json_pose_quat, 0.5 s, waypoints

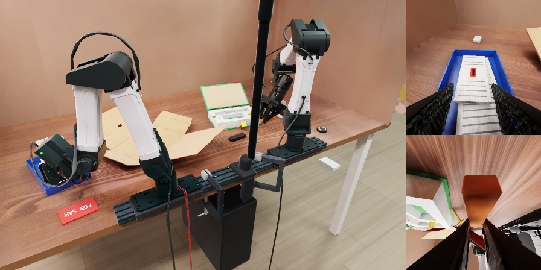R 193 -260 55, -1 53 -85, -100 -5 -2, 19. L 262 513 40, 87 24 -43, 27 -96 0, 64. Camera -592 453 565, 76 -42 -49, -48 -88 0
{"right": {"position": [0.193, -0.260, 0.055], "rotation": [0.197, -0.699, 0.660, 0.193], "gripper": 0.019}, "left": {"position": [0.262, 0.513, 0.040], "rotation": [0.071, -0.836, -0.116, -0.531], "gripper": 0.064}}

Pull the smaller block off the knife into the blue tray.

{"right": {"position": [0.189, -0.254, 0.053], "rotation": [0.205, -0.691, 0.662, 0.206], "gripper": 0.000}, "left": {"position": [0.243, 0.509, 0.083], "rotation": [0.068, -0.842, -0.135, -0.518], "gripper": 0.070}}
